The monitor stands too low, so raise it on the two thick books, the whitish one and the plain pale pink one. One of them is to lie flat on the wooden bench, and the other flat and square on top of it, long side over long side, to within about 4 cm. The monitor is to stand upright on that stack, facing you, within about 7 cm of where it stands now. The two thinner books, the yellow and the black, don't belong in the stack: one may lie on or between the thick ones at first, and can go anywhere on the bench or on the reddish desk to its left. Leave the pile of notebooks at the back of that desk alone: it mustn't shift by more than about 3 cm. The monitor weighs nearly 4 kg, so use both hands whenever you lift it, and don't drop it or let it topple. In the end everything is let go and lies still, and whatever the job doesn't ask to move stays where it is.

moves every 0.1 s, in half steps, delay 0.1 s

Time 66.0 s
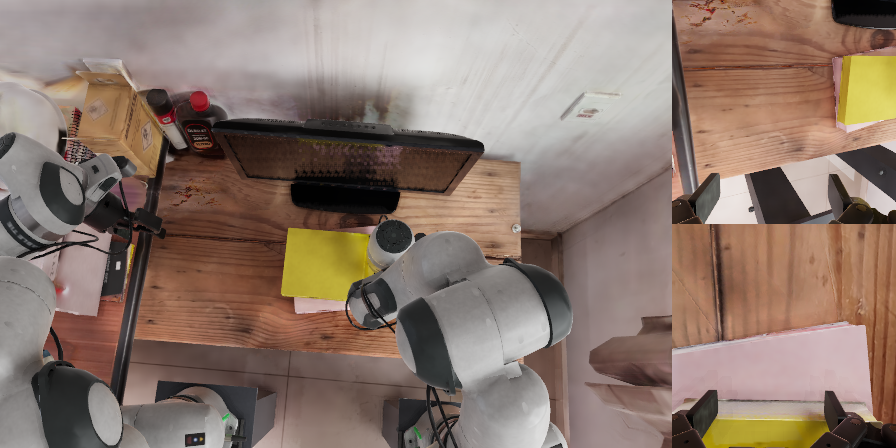C575 R525836309501600500492500400089e543670261 L400775313538591484591460492089e412651228

R486502502 L531540510498498486500
R488502503 L531532510500498486500
R488502503500498502500 L538536504500498482500
R484502502 L550558502499498478500
R486502502 L531544508499498488500
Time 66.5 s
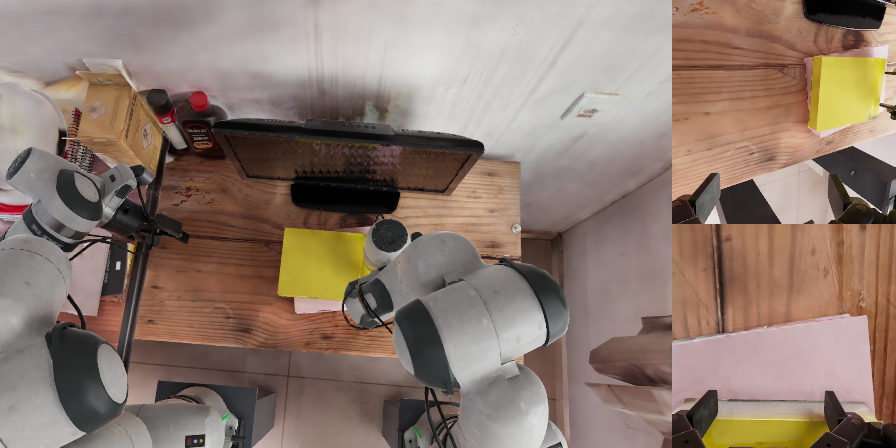C575 R522836309500600500493500400089e542670261 L411786313553583482584446495089e412653239

R488502503 L531534508501498488500
R484502502 L540536505502496482500
R482502502 L550560502501496478500
R486502500 L530546505502498486500
R488502501 L531534510501498488500
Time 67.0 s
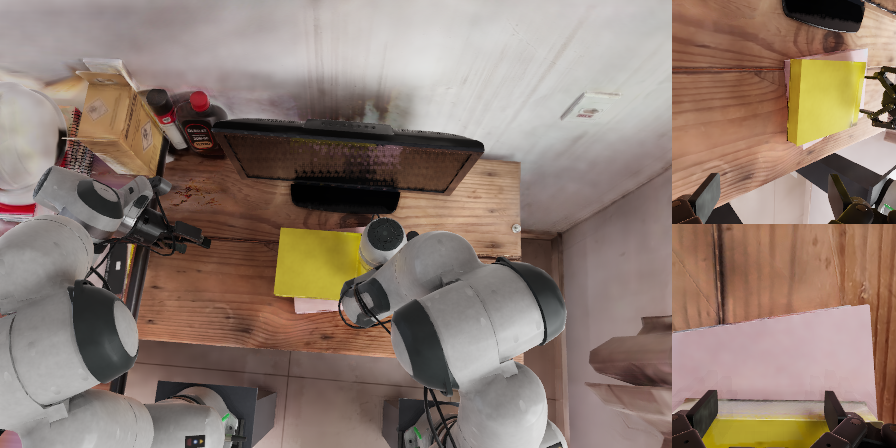C575 R520836310500600500493500400089e541671262 L421798313564575483576435497089e412657252

R488502503 L538534506502496484500
R482502502 L550558502502496478500
R486502502 L532546506502496486500
R486502502500498500500 L529534509504496486500
R488502503 L540534507504496484500
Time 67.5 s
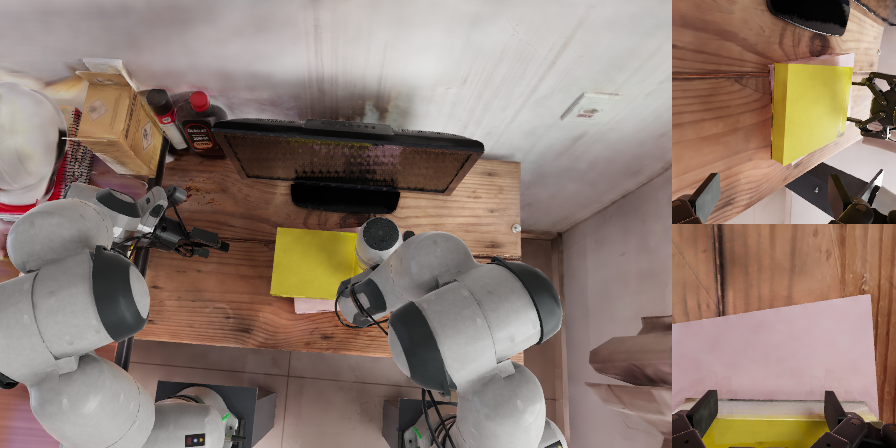C575 R518836310500600500493500400089e540671261 L431808313574566485566425499089e411664264

R484502502 L552556500502496480500
R486504500 L534544504503498488500
R488504501 L533532512506496487500
R486502500 L542532507504494482500
R486502500 L552552500502496480500
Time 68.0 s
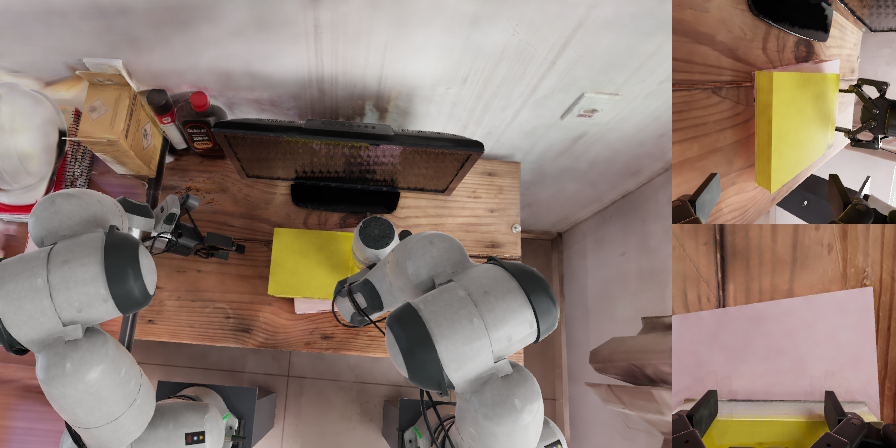C575 R516836310500600500494500400089e539671261 L441817313582556489556417499089e410671273

R486502500 L534542506503498488500
R492502501 L529520511505496491500
R494502501 L528510505505496491500
R494502501 L530520499503498490500
R494502501 L524520503503498494500
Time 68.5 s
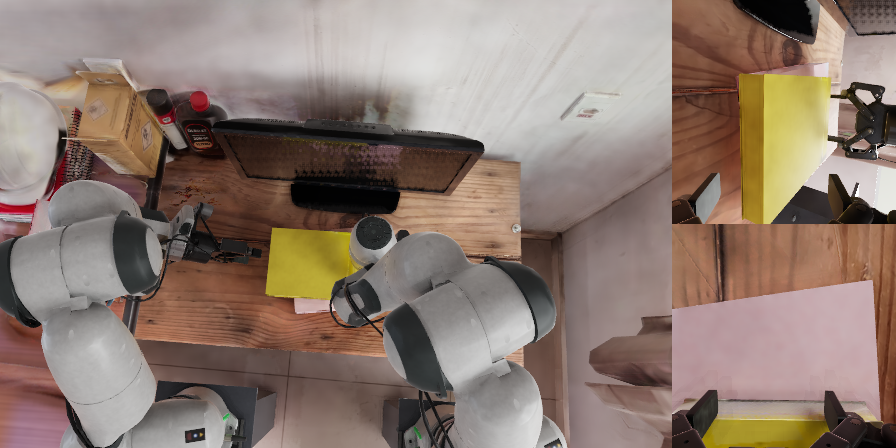C575 R515836310500600500494500400089e539671261 L450825313588547491547412498089e409680281

R496502502 L519512508503498494500
L516508504
L514510504502498496500
L514510504502498496500
L514510504502498496500
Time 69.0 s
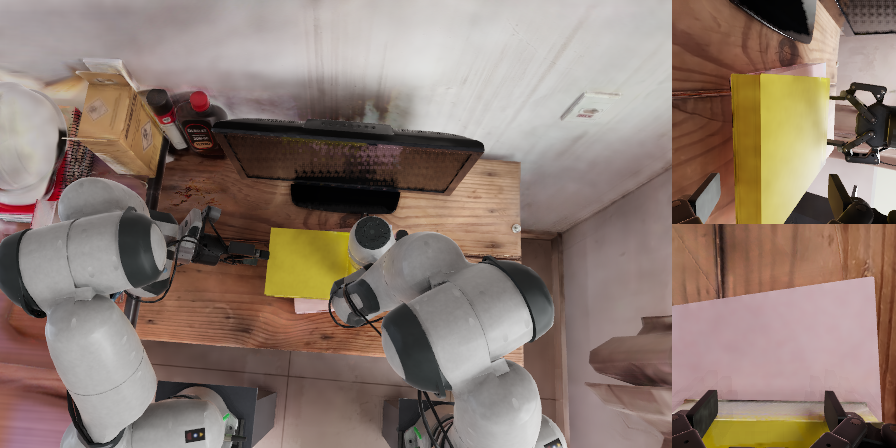C575 R514836310500600500494500400089e538672261 L455828313590544492544410497089e409683284

L514510504500498496500
L507506505
L504502504
L499500506
hold
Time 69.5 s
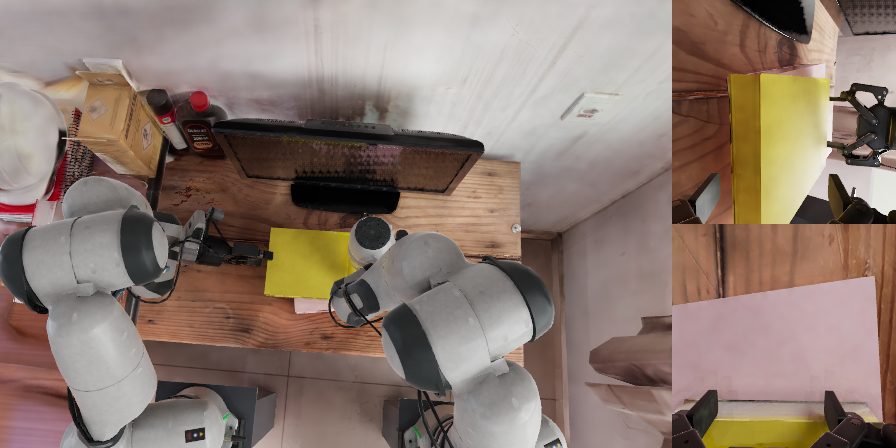C575 R514836310500600500494500400089e538672262 L457829313590542493542409498089e409685286

hold
hold
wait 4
R522494499500496500500 L518508498
R544488499500494500500 L534516498
R564486499500494500500 L545522497
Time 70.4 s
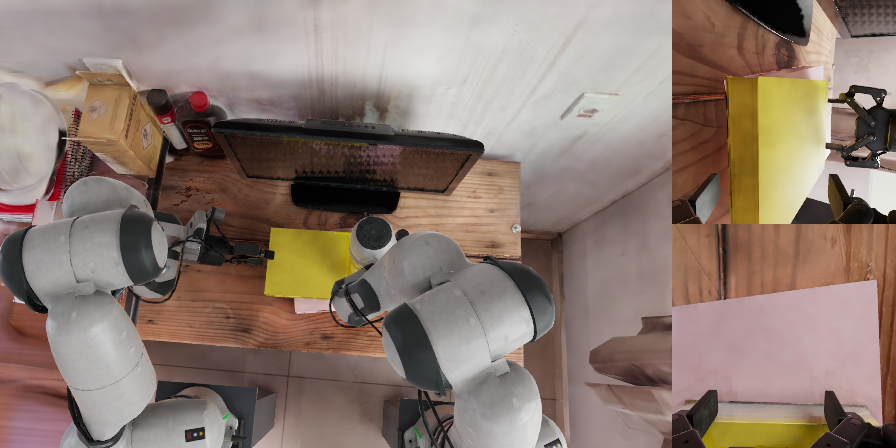C575 R516836310500600500496500400089e539671262 L459830313591542493542409498089e409686286

R562488501500492500500 L540522499
R554498504500492500500 L538518498
R551500508500492500500 L539520496
R553502508498492500500 L530514497
R555504508498492500500 L522508501
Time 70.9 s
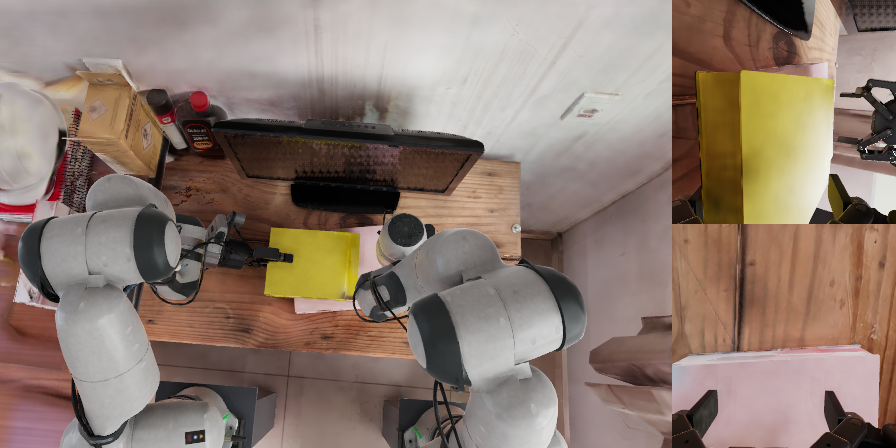C575 R531835312500600501503501400089e547670262 L470835312591542493542409498089e412689289

R555506508498492500500 L506488501502500500491
R553506510500492500500 L500474500502500500491
R530504505 L496456500500500500479
R508502499 L494448497498500500486
R494500497 L494444497498500500471
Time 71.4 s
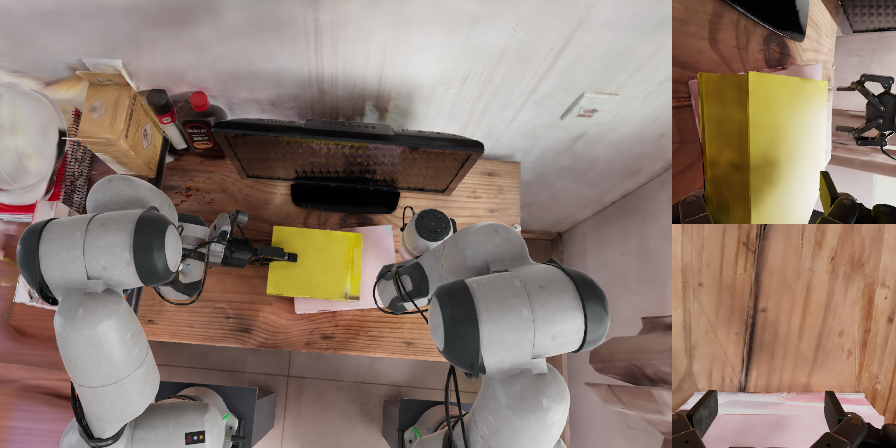C575 R543836315500600501508501400089e554670264 L470830313590542494542409497071e413685286

L496440496500500498482
R504500498 L502438496500500500470
L513436495498500500481
L511462495498502500460
L506486497500502500464
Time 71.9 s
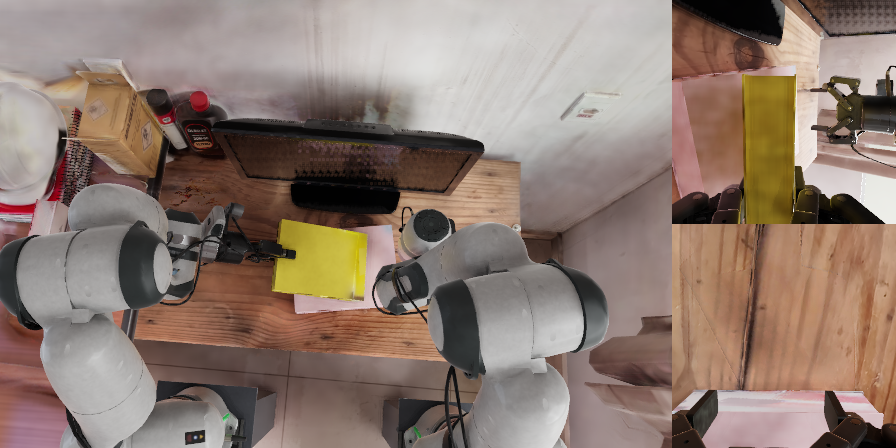C575 R542836314500600500508500400089e554670264 L471816313591542494542409497035e414675278

L500502498500500500466
L500502498500500500467
L500500498500500500467
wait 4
L504486498499500508490
L510472497500500516490
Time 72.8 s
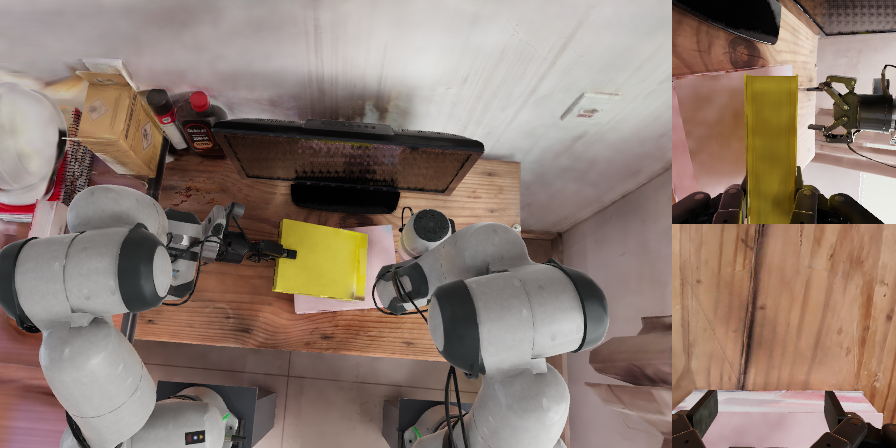C575 R542836314500600500508500400089e554670264 L471816313591542494542409497033e415673275

L521454496501500526490
L527448497503500528490
L526440499503500530490
L526432501501498530490
L520422500501498530490
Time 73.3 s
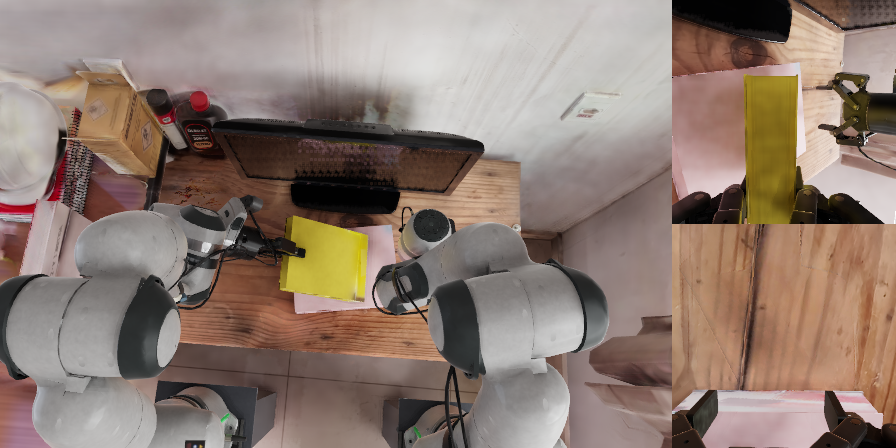C575 R542836314500600500508500400089e554670264 L477805312577563494563423495033e423660257

L516420500503500530490
L508442501501500522490
L486450517501498524490
L465452528501496528490
L451442539504494537490
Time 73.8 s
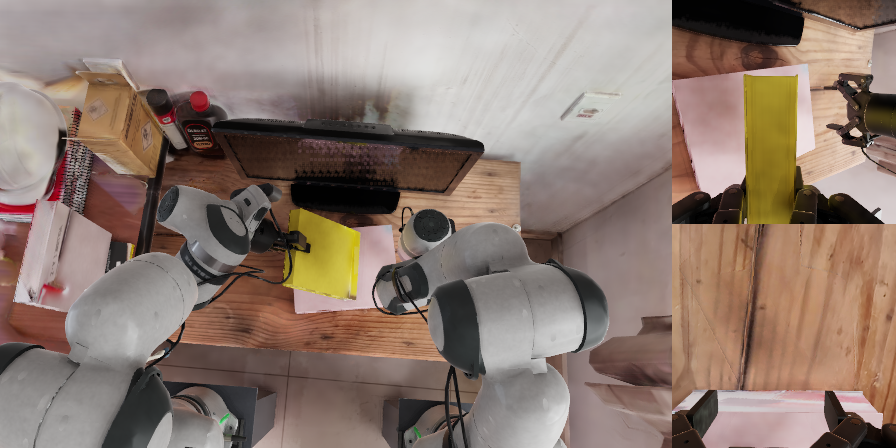C575 R542836314500600500508500400089e554670264 L477791313558581496581442494033e425652235

L458438529502496534490
L447452522500496536490
L437458523502496536490
L430468512502496536490
L429478502502496538490
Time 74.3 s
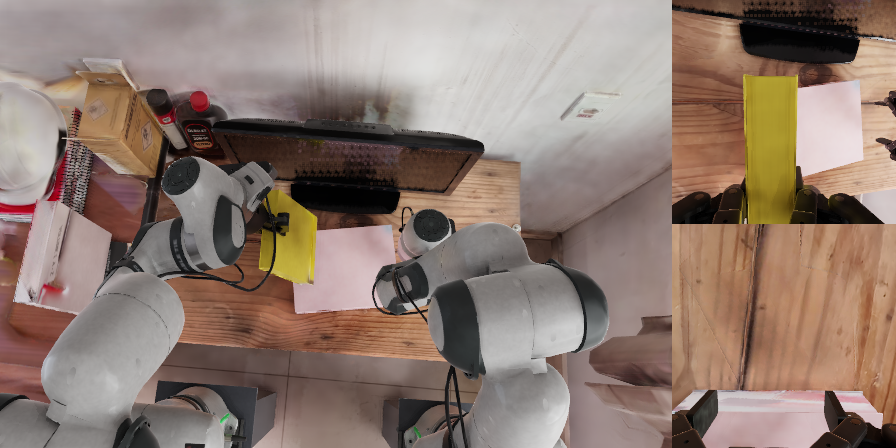C575 R542836314500600500508500400089e554670264 L463780319529596500596471496033e424651223

L429496490502498538490
L429506486504498539490
L434518478502498536490
L438522477504498537490
L442526477504498537490
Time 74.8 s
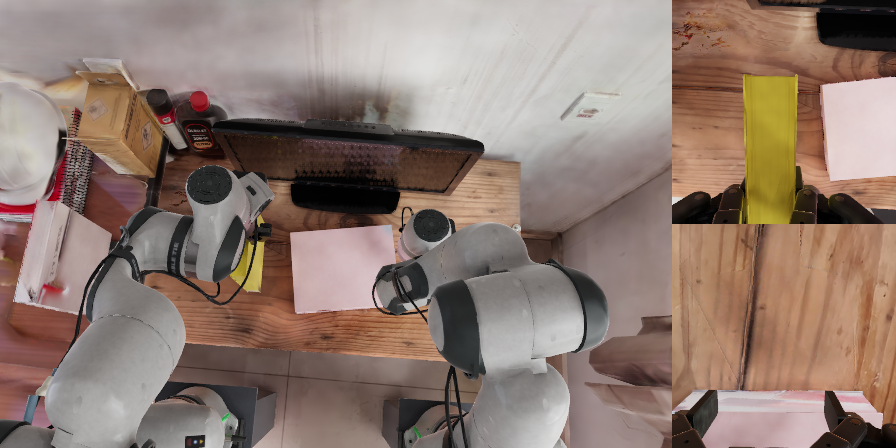C575 R542836314500600500508500400089e554670264 L445783314496600500600504496033e427651217

L442528475504498539490
L444530476504500539490
L446532478504500539490
L448534478504502539490
L448536478504502539490
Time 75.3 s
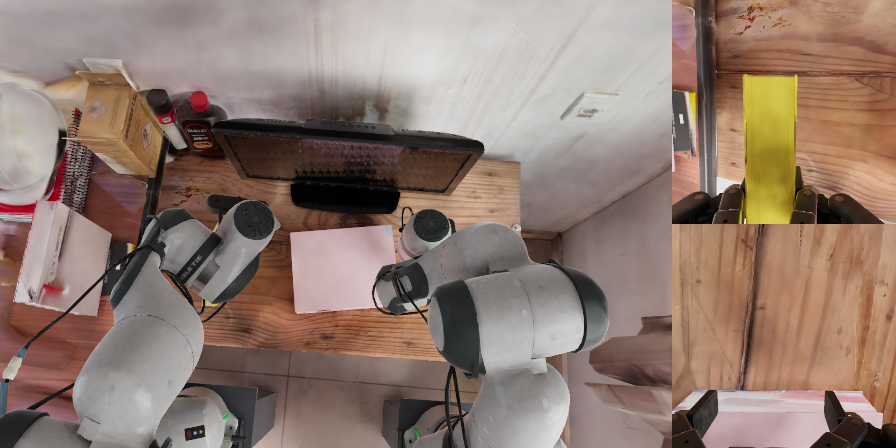C575 R542836314500600500508500400089e554670264 L431793305463593501593537496033e430651219

L470518495503500523490
L474516497502500520490
L472516497503502523490
L467524488503502527490
L486514500503500512490
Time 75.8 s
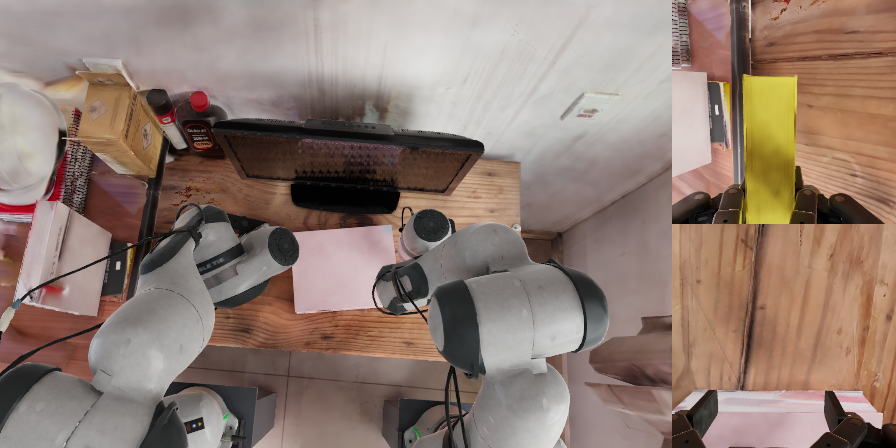C575 R542836314500600500508500400089e554670264 L423800300443582502582557495033e430652230

L485506508503500512490
L487504509504500515490
L488514501502500514490
L491512505501500510490
L489502509503500510490
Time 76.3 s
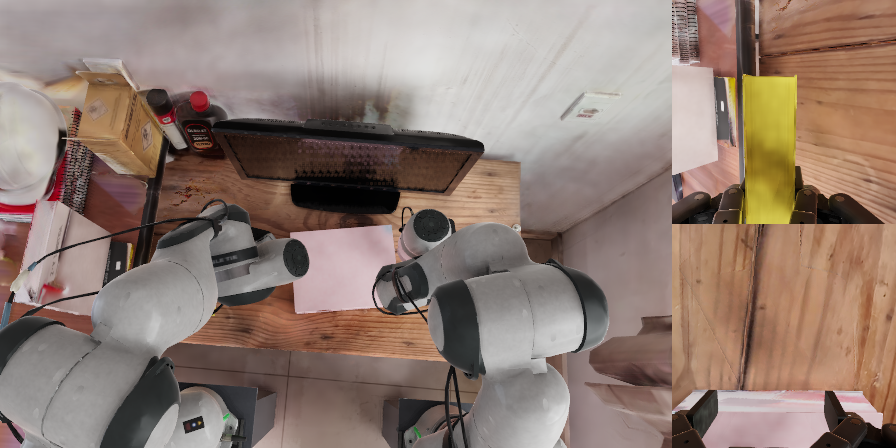C575 R542836314500600500508500400089e554670264 L421805298436577503576564494033e427654242

L489502507503502510490
L492506503503502510490
L489506505503500510490
L493500507503500508490
L495494509
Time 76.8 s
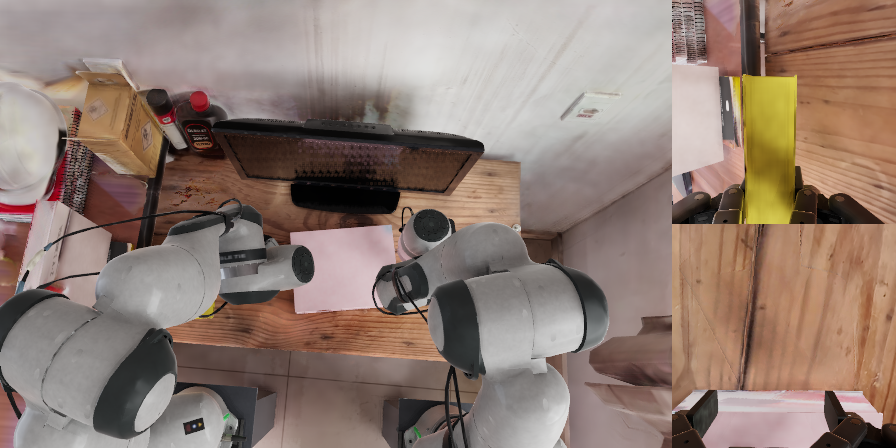C575 R542836314500600500508500400089e554670264 L419808297431572503572569494033e425656250

L497490510
L495490507
L495490507
L495490507
L497494506
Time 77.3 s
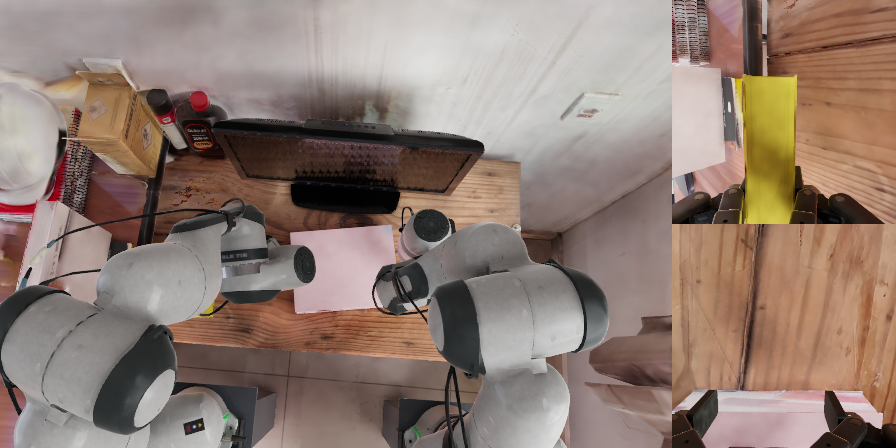C575 R542836314500600500508500400089e554670264 L419808298430571504571570495033e425657251

L498498502
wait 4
R500508500 L494508501
R500516500 L490516501
R500524500 L486522500
R500524504 L488522501
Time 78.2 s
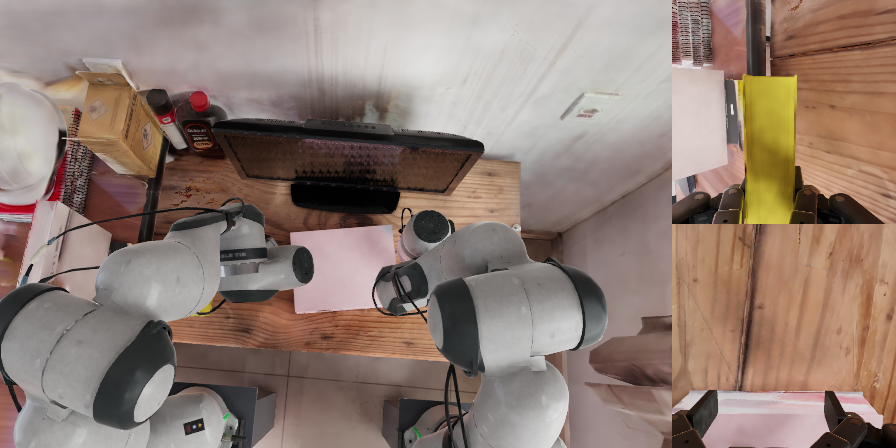C575 R542838314500600500508500400089e554671265 L417809298429571505571571495033e424657252

R500522504 L494522503
R500522504 L500526502
R502524502 L522536499500500500519
R502524502 L540544499500500500519
R500522502 L549548497500500500528
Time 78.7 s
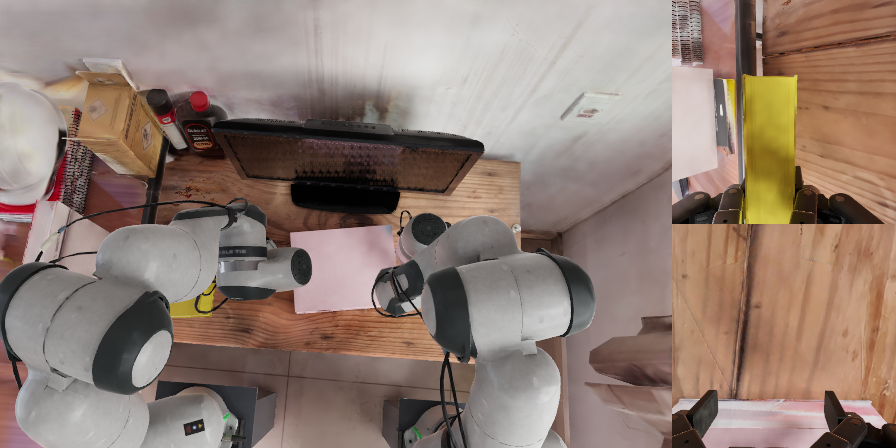C575 R542843314500600500508500400089e552676269 L418816299429571505570571495037e422662261

R500522504 L541550495498498498520
R500522504 L525546497498498498519
R502522504 L520548498498500498510
R502522502 L512548497500500500518
R500524502 L511550495500498498509
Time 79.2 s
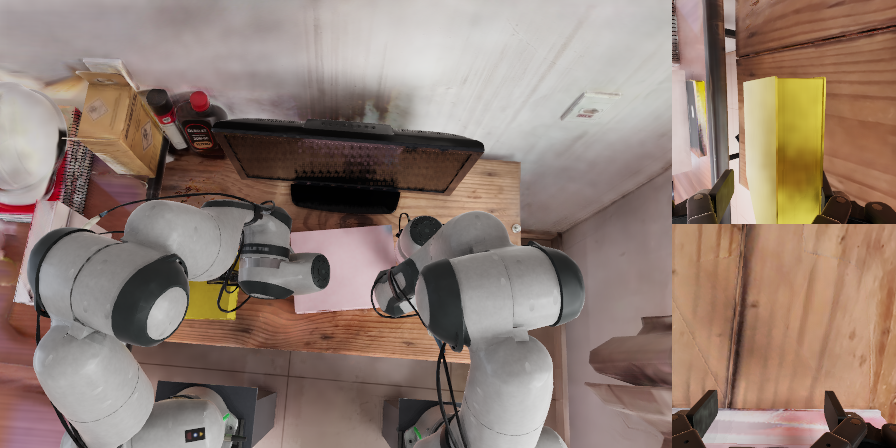C575 R542848314500600500508500400089e551679272 L426827298429571505570571495070e423672274

R500516502 L502546496500498500517
R502508504 L502544496498500498509
R504500504 L500530496498500498507
L500526496
L496522496
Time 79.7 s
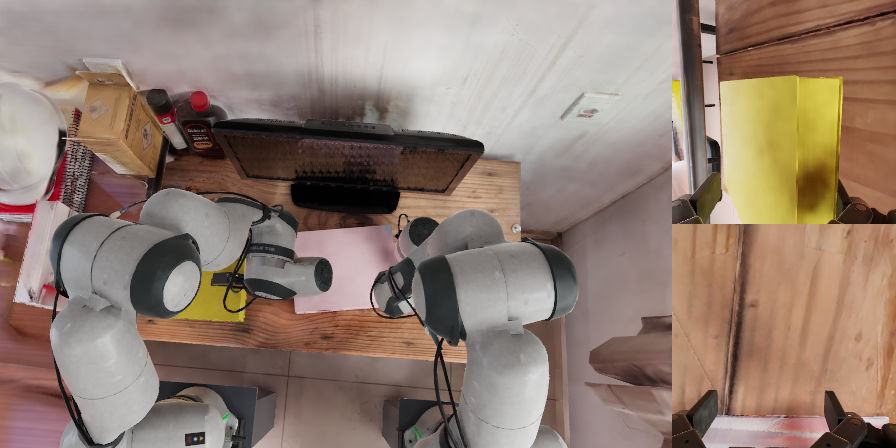C575 R541850314500600501508501400089e551682274 L426835299429571505570571495088e425680282

L494528495
L499524494
L498518496
L499516494
L499520494
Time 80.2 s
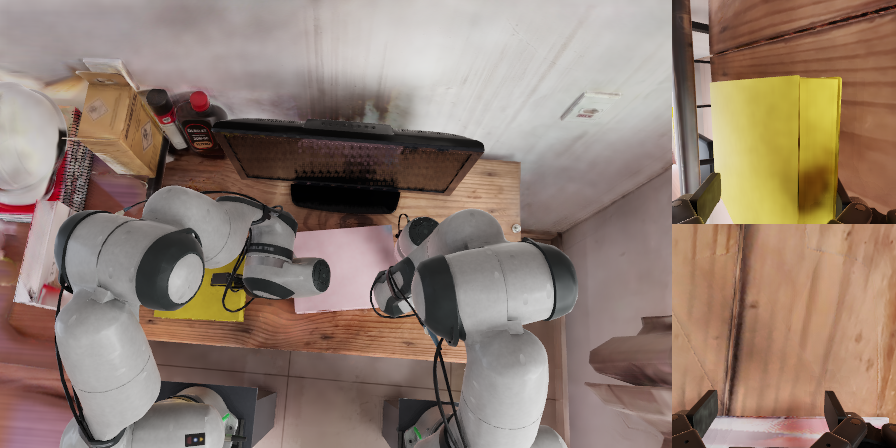C575 R542850314500600500508500400089e551682274 L425839299429571505571571495088e425683284

L499524494
L499520494
L499514494
L501508494
L503506494
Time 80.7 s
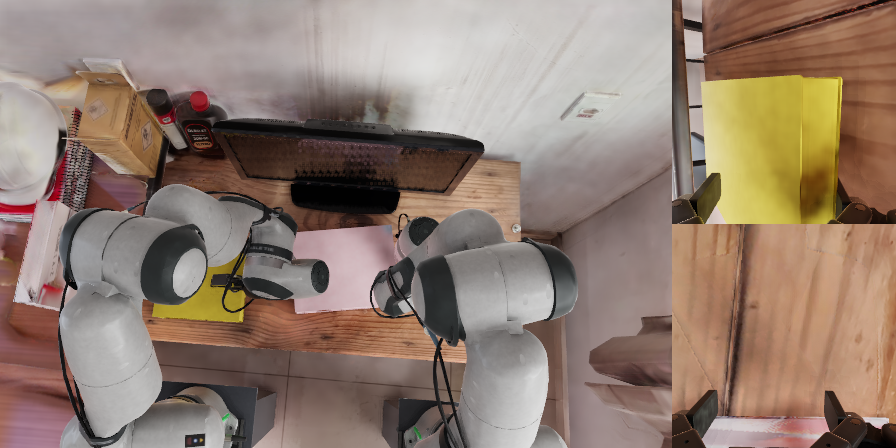C575 R542850314500600500508500400089e550682274 L424842299429571505571571495088e425685286

L503506494
L503506494
L501504494
L500502496
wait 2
R488500499 L510500497
R476500497 L519500496
R472498497 L528500497
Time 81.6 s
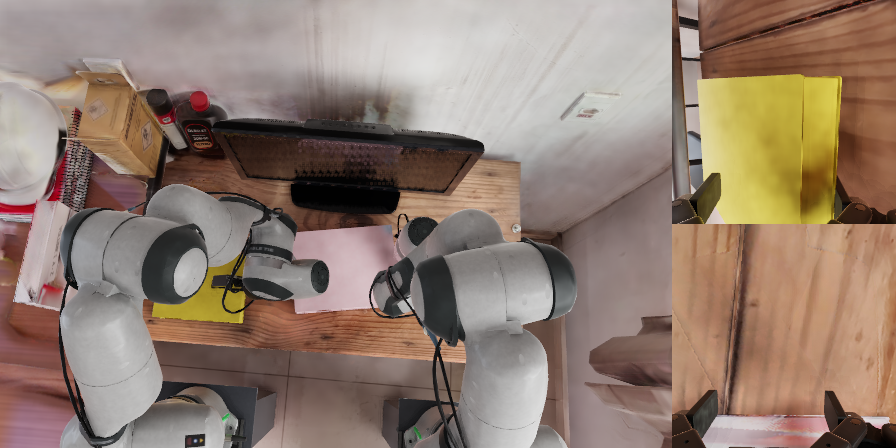C575 R540850314500600500509500400089e550682274 L426843298430571504571570495088e425685286

R480496500 L528500499
R482492500 L528494501
R476490497500504502500 L528490499
R472490497 L526464499
R474490495500504502500 L520438500
